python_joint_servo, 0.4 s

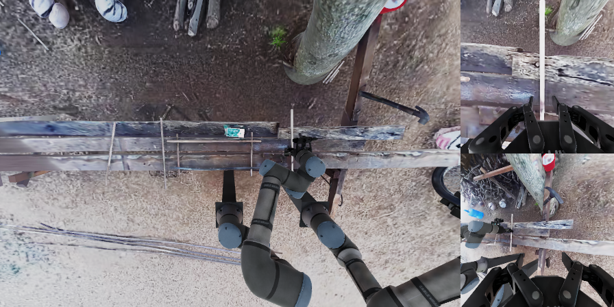R joints -138 -85 -87 -103 119 -53, 288 -575 400, 32 38 -87, 12 -93 -36, 87. L joints -117 -108 -119 -40 92 -32, 405 -95 21, 8 1 -100, 9 -100 0, 48. Camera 618 251 1147, -21 -1 -98, -1 -100 1
right.servo_j([-2.408, -1.488, -1.511, -1.795, 2.080, -0.928])
right.gripper.move(0.087)
left.servo_j([-2.044, -1.887, -2.070, -0.694, 1.608, -0.565])
left.gripper.move(0.048)

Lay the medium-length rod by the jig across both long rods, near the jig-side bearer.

right.gripper.move(0.088)
left.servo_j([-2.043, -1.890, -2.076, -0.685, 1.608, -0.565])
left.gripper.move(0.007)
